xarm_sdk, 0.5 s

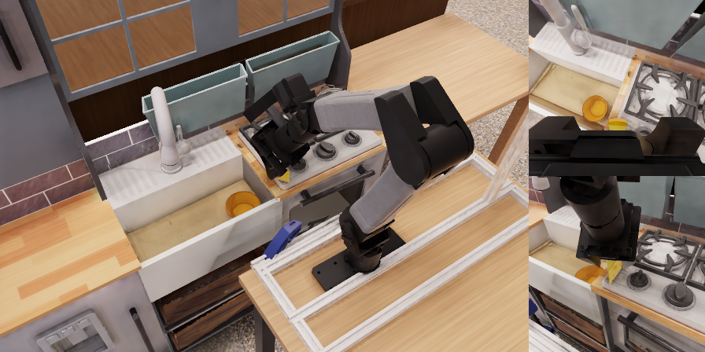R 266 25 26, 52 22 -83, 36 -93 -2, 49. Camera -318 420 812, 56 -34 -75, -52 -85 0
arm.set_servo_cartesian([266.1, 24.7, 25.7, -178.6, -34.1, 20.4])
arm.set_gripper_position(566)

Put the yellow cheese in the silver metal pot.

arm.set_servo_cartesian([267.0, 23.3, 25.0, -179.2, -34.2, 19.6])
arm.set_gripper_position(565)
